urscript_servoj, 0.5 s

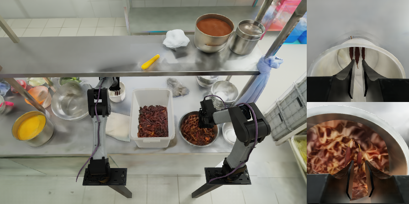R joints 14 103 38 0 8 17, 301 -238 72, 43 -4 -90, -8 -100 0, 23. L joints 3 159 131 -34 1 2, 594 322 52, 47 0 -88, 1 -100 0, 14. Camera -171 48 1087, 54 1 -84, 0 -100 -2
servoj([0.2468, 1.8053, 0.6589, 0.0050, 0.1381, 0.2953]) # right
rq_move(186) # right
servoj([0.0458, 2.7782, 2.2878, -0.5921, 0.0176, 0.0289]) # left
rq_move(214) # left

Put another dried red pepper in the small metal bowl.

servoj([0.2476, 1.8037, 0.6580, -0.0032, 0.1380, 0.2967]) # right
rq_move(237) # right
servoj([0.0499, 2.4548, 1.8779, -0.3294, 0.0293, 0.0249]) # left
rq_move(211) # left
